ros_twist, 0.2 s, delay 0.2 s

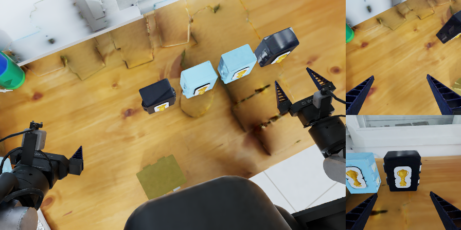R 329 -441 74, 98 8 -18, 9 -100 0, 102. L 331 234 163, 55 -30 -78, -46 -89 2, 103. Camera 167 -16 1016, 17 -6 -98, -31 -95 0

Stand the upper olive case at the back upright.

right_twist: {linear: {x: -0.003, y: -0.002, z: -0.004}, angular: {x: 0.00, y: 0.00, z: 0.00}}
right_gripper: {position: 0.103}
left_twist: {linear: {x: -0.170, y: -0.158, z: -0.078}, angular: {x: -0.07, y: -0.03, z: -0.89}}
left_gripper: {position: 0.103}
